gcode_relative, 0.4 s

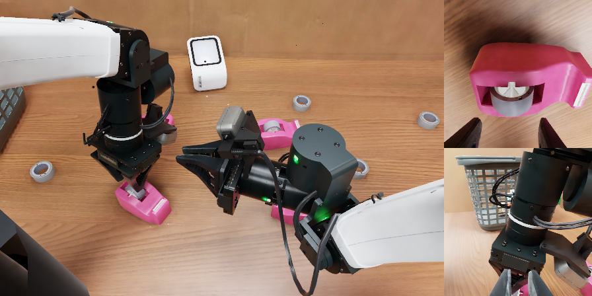R 250 27 184, 32 95 -1, 95 -32 -1, 12. L 278 140 78, -19 11 -97, -51 -86 0, 40. Camera -22 -31 545, 63 1 -78, 2 -100 0

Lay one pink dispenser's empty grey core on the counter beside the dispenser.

T1 G91 G1 X-0.2 Y0.0 Z-0.3 A0.0 B0.0 C0.0 S12.1
T2 G91 G1 X0.4 Y-2.6 Z-11.5 A0.0 B0.0 C-0.4 S39.0
